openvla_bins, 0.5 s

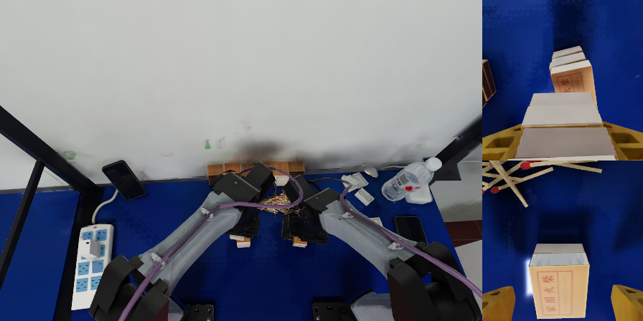R 176 215 802, 1 48 88, 99 11 -7, 65. L -7 177 727, 0 48 88, 99 14 -8, 36. Camera 846, -1 -47 -88

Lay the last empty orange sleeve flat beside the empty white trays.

126 129 128 128 128 128 180 128 128 129 128 128 128 85
